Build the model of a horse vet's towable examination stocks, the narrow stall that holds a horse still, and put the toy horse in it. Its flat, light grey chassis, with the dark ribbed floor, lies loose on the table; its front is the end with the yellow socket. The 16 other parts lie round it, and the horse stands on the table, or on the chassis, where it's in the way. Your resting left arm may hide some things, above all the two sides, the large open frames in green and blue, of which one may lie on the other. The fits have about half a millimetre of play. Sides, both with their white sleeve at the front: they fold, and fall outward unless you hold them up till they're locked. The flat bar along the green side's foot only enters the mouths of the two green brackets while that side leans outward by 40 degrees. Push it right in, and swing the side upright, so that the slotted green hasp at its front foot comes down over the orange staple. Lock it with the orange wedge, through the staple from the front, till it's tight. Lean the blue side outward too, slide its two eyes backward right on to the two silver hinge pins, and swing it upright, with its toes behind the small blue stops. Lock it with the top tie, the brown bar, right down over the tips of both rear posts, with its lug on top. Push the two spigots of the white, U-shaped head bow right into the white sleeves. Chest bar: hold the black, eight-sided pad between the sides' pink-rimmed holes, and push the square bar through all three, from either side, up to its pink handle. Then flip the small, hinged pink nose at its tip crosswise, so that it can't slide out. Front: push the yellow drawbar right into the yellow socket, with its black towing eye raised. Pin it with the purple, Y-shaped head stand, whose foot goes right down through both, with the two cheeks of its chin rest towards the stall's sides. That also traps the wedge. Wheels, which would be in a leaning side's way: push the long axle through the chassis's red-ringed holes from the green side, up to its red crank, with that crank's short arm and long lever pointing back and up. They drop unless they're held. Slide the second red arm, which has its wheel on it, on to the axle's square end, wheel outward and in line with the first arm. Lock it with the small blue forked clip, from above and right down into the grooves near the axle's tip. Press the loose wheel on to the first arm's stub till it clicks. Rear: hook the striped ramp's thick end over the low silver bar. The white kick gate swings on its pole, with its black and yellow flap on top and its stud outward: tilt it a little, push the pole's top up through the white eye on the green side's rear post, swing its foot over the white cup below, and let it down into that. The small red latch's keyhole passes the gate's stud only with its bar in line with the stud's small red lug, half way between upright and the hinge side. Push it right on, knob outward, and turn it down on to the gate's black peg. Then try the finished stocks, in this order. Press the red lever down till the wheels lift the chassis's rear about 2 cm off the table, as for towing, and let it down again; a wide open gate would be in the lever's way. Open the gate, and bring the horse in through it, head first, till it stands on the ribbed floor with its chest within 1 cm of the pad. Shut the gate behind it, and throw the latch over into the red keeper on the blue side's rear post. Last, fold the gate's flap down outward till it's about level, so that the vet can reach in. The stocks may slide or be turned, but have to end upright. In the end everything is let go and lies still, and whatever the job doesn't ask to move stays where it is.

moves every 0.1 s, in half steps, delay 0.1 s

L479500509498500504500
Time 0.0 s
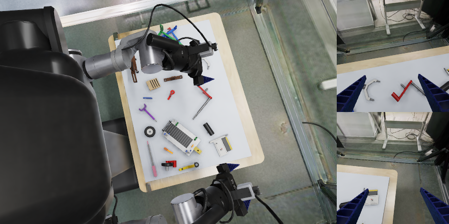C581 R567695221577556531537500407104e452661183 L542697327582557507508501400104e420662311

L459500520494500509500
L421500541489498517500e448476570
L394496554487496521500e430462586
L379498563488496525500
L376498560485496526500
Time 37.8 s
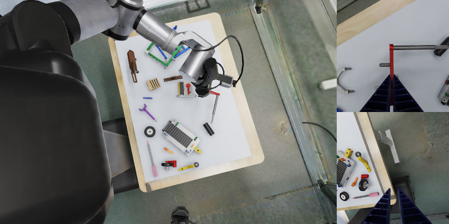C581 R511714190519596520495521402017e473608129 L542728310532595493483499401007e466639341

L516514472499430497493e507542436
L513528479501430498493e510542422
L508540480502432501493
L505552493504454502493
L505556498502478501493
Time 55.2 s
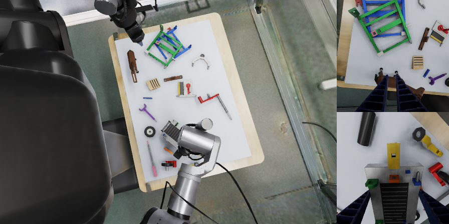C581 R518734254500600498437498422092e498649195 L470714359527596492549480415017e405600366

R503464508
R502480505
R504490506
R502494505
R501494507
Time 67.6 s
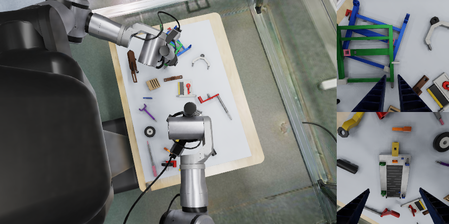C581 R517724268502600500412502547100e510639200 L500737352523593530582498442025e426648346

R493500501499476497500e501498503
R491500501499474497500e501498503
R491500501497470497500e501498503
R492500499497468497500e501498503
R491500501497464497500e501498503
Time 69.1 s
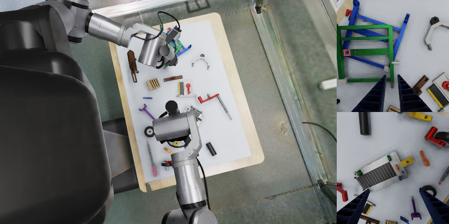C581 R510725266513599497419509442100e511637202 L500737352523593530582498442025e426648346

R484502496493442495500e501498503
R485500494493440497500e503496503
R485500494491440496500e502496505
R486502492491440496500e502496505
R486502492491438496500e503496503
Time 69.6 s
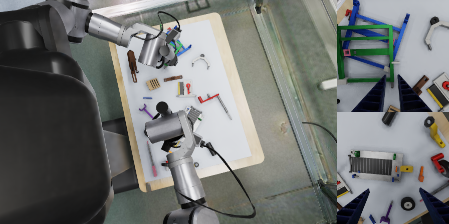C581 R507725264518598498461506408100e511636203 L500737352523593530582498442025e426648346

R488500493491438496500e503496503
R488500493491436496500e503496503
R486502492491436496500e503496503
R487502490488438497500e502496505
R489502491488438497500e502496505
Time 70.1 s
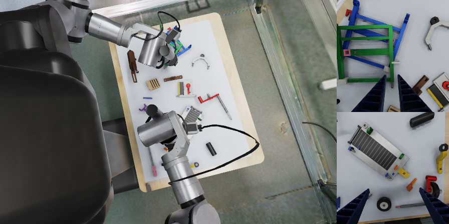C581 R504726261522598501524496403100e512635204 L500737352523593530582498442025e426648346

R486500492488436497500e503496503
R487500490488436497500e501496503
R487500490488436497500e501496503
R489502491487438499500e503496503
R489502489487440499500e503496503
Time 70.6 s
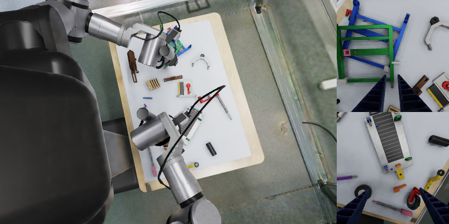C581 R502726259522597503570486430100e513634205 L500737352523593530582498442025e426648346

R487502488487440499500e503496503
R487502488488440497500e501496503
R489500489488442497500e501496503
R489500491487444499500e503496503
R490500492487444499500e502496505
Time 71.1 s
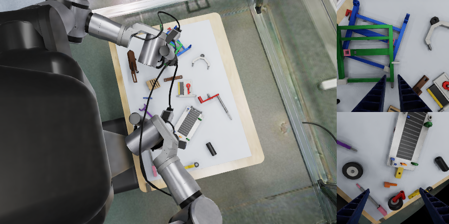C581 R500726256522597503596479479100e513633205 L500737352523593530582498442025e426648346

R489502489487446499500e501496503
R489502489487448499500e501498503
R489500489487448499500e501496503
R491500490487450499500e503496503
R491502490489454500500e501496503
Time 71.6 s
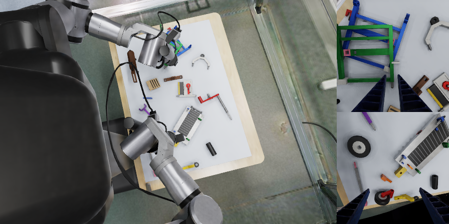C581 R498727253521598502593479529100e514632206 L500737352523593530582498442025e426648346

R490502492489456500500e501496503
R491500490489458500500e501498503
R491500490489458500500e501498503
R493500491489462500500e501498503
R493500491491466501500e501498503
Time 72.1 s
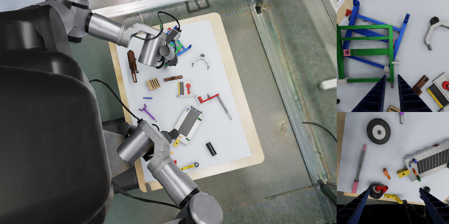C581 R496727251521598500574484565100e514631207 L500737352523593530582498442025e426648346

R492500493491468501500e501498503
R494502493493470501500e501498503
R494500493494474500500e502498501
R496500494494476500500e499498502
R496500494494480500500e499498502
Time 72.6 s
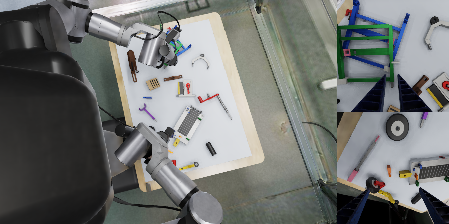C581 R495727249521598498553490585100e514631207 L500737352523593530582498442025e426648346

R495500496496484500500e499498502
R493500497497486501500e500500500
R494500498497490501500e500500500
Re500500500
Re500500500
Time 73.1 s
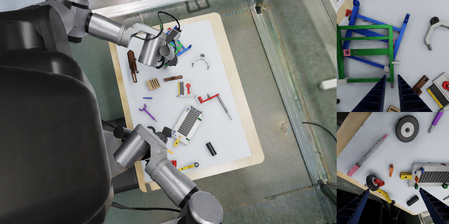C581 R495727248521598498544493589100e514631207 L500737352523593530582498442025e426648346

hold
hold
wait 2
R500518500495504496460
R500534500490508492460
R501550498485514490460e447560519
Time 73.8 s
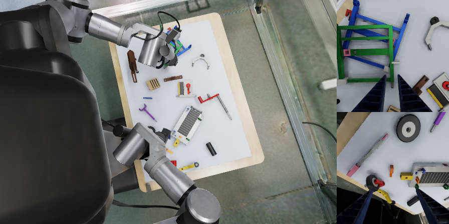C581 R494729248522597495545494589078e512633209 L500737352523593530582498442025e426648346

R502556494481518488460e433568520
R498546495486516492470
R503528499492510493486
R505514498497504497500
R501504498e489512489
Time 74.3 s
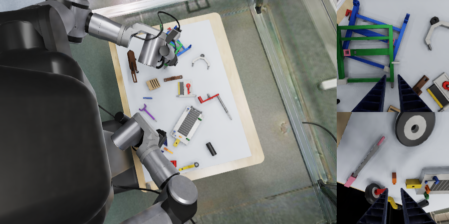C581 R494739248529594482554500584027e502643215 L500737352523593530582498442025e426648346

Re492510488
hold
hold
hold
R502506501 L500504500
R503512499 L500510500
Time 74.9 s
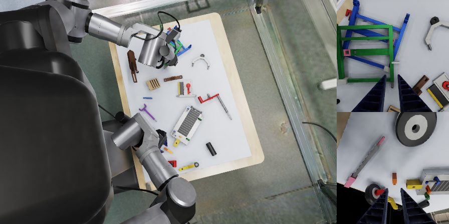C581 R495740247528594482554500584026e500645213 L500737352523593530582498443025e426648346

R505514498 L499514502
R503514499e483518484 L499514502
R502512501e480522481 L501510503
R500514496 L502510501
R503514497 L502512501
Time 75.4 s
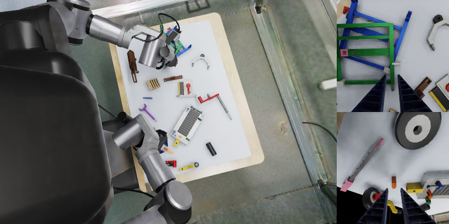C581 R495743247528594482554500584026e497648211 L500741353523593530582498443025e426649345

R503514497 L500514500
R501514498 L501514503
R502514501e481516488 L501514503
R502514501e477518486 L501514503
R497512497 L502510501
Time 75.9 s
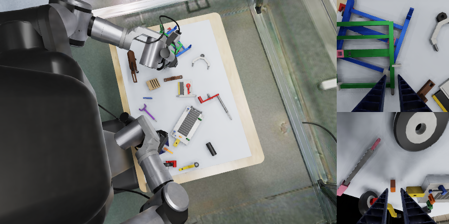C581 R496746247529594482553500585026e495649210 L500744353523593530582498443025e427650344

R502510496 L502508501
R503510499 L502508501
R500506500 L500506500
Re493506495
hold
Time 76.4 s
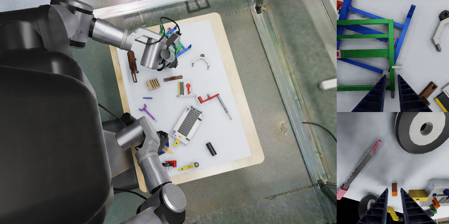C581 R496748247528594482554500584026e494651209 L500746353523593530582498443025e428650343

hold
hold
hold
R503500499500498500474 L500500500500500500475
R503500499500498500474 L500500500500500500475
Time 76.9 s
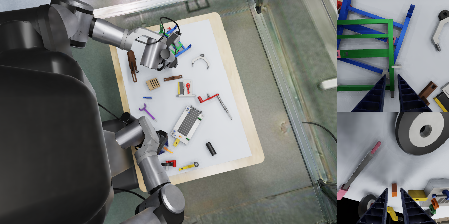C581 R496748247528594482554500584020e493651209 L500746353523593530582498443018e428650343

R500500500500500500488 L500500500500500500488
R498500504500500500492 L500500500500500500492
R498500504500500500492 L500500500500500500492
R499500502500500500492 L500500500500500500492
hold
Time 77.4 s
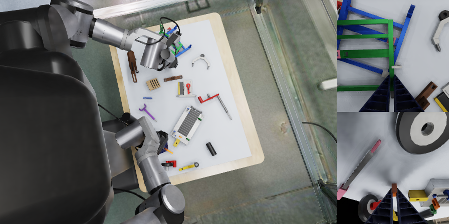C581 R496748247529594481554500584009e493651209 L500746353523593530582498443009e428649344

hold
Le512484522
Le526466543
Le535458547
Le539458542
Le543456537
Le547456532
